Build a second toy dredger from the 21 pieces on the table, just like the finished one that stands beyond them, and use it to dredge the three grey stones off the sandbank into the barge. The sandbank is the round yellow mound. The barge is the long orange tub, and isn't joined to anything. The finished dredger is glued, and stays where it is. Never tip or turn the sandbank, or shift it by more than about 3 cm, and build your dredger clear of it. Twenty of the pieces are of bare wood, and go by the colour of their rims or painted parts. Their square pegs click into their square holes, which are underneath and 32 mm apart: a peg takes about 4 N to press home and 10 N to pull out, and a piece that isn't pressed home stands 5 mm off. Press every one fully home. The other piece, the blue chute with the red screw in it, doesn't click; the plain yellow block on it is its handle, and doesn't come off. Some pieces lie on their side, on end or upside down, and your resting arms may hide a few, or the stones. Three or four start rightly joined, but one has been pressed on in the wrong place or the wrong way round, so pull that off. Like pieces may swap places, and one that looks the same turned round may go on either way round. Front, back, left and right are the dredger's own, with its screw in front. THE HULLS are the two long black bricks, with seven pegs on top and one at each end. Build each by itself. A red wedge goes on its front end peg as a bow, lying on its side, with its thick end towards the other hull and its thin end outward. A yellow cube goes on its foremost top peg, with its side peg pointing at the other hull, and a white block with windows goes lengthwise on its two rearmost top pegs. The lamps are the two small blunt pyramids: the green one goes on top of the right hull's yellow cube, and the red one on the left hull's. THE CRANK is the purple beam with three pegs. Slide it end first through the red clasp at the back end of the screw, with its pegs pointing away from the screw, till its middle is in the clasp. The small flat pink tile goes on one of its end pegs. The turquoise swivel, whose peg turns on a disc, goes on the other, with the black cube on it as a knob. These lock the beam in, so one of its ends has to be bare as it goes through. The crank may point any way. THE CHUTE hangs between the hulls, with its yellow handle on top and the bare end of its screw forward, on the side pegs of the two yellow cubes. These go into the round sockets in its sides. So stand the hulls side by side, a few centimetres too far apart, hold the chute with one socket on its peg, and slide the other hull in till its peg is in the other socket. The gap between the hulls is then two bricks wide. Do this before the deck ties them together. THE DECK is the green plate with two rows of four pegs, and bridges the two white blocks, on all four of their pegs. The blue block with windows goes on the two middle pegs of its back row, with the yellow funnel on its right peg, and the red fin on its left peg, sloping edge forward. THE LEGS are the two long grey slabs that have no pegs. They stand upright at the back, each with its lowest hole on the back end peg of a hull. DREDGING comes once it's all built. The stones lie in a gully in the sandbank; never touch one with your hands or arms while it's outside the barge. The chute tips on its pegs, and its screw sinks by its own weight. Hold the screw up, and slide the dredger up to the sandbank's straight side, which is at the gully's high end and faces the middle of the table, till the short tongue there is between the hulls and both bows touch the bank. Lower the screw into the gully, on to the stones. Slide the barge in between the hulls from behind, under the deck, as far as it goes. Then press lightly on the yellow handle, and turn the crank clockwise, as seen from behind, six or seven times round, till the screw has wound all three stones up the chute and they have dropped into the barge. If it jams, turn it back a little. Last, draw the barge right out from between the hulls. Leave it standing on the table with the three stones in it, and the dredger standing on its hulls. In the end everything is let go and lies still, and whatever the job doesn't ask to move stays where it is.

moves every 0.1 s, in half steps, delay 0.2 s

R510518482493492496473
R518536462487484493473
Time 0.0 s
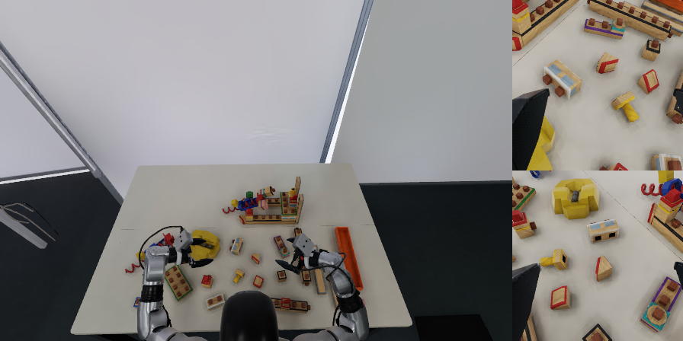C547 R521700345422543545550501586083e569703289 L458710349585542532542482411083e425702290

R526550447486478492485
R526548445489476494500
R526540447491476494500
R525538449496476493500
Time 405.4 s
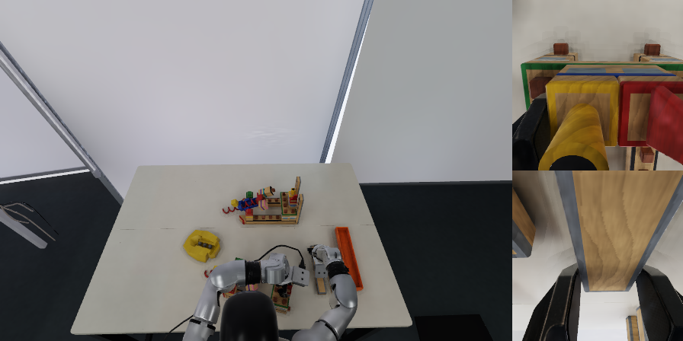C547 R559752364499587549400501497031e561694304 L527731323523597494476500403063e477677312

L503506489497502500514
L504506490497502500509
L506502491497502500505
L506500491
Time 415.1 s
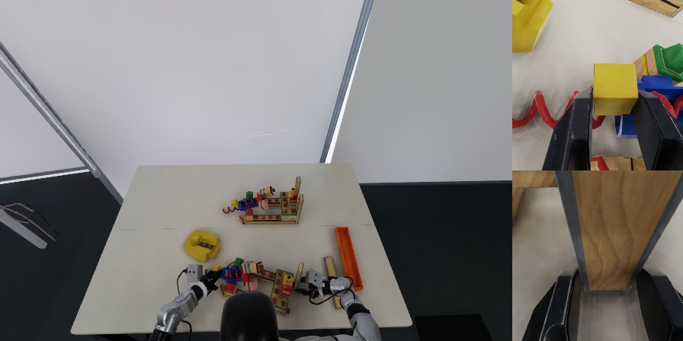C547 R537746331418552523526500596031e573700281 L463735341548544576583449477024e427717263

R489494500
R489494500
R492494500
R492496500
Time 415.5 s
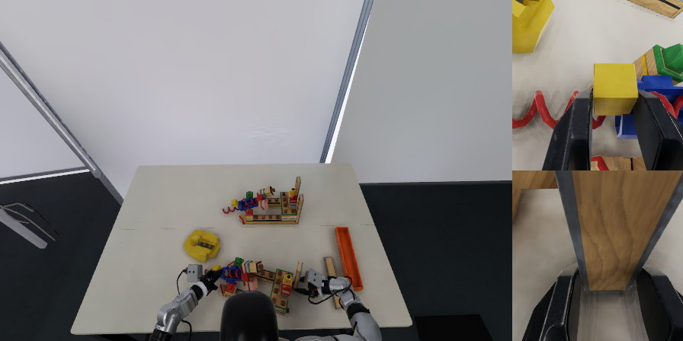C547 R536746332418553523527500596031e573700281 L463735341547544577583450477024e427717263

R492496500
R492494500
R492496500
R492496500
R493496499
R494496500
R494496500
R494496500
R496496499
R496496499
R496496499
R494496500
R494496500
R496496499
R496496499
R494500500
R494502500 L501500499
R494502500 L504500499
R494504500 L504500499
R496504501 L504500499
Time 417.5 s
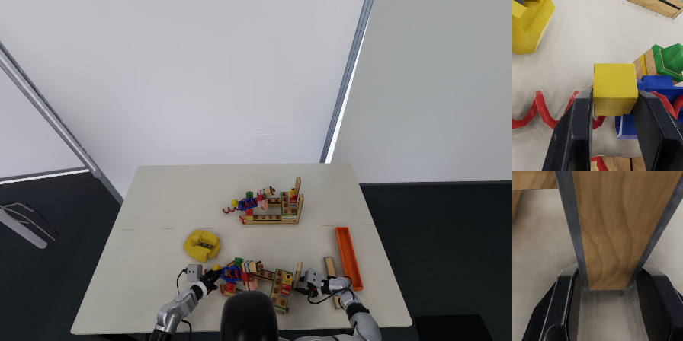C547 R536746332418552524527499596031e573700281 L463734341547544577584450477024e427717263

R496502504 L506498497
R496500504 L506500497
R496500504 L506500497
R493500499 L506500497
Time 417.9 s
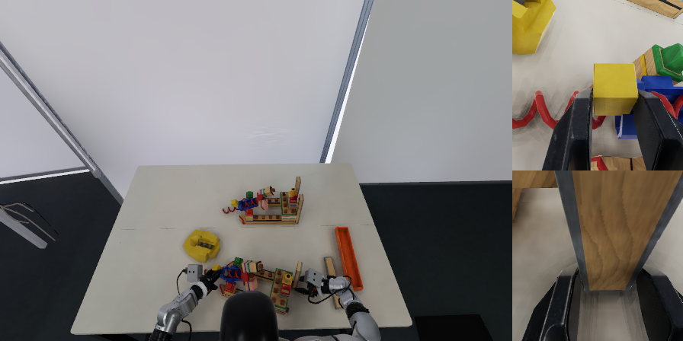C547 R536746332418552523526499596031e573701281 L463734341546544577584451478024e427717263

R494502494 L506500497
R491502492 L506500497
R491500489 L506500497
R491498492 L506500497
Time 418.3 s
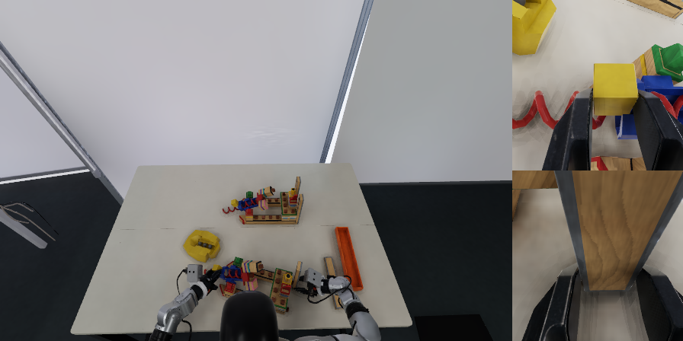C547 R536746332418552524527499596031e573700281 L463734341546544577584451478024e427717263

R491496492 L506500497
R491496494 L506500497
R491496497 L506500497
R490496499 L506500497
